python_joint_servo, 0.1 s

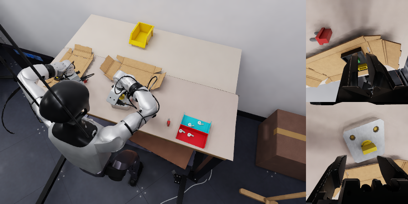R joints -91 -42 72 5 -6 -21 77, 287 -16 109, 16 12 -98, 12 98 14, 56. L joints -102 80 -121 4 0 3 -59, 275 312 62, 6 31 -95, -93 35 6, 14. Camera -145 -360 937, 46 19 -86, 38 -92 0
right.servo_j([-1.595, -0.734, 1.256, 0.085, -0.101, -0.373, 1.349])
right.gripper.move(0.056)
left.servo_j([-1.787, 1.403, -2.104, 0.076, -0.003, 0.056, -1.037])
left.gripper.move(0.014)

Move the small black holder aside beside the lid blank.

right.servo_j([-1.681, -0.570, 1.316, 0.178, -0.238, -0.570, 1.351])
right.gripper.move(0.057)
left.servo_j([-1.618, 1.326, -2.012, 0.463, -0.124, 0.121, -1.079])
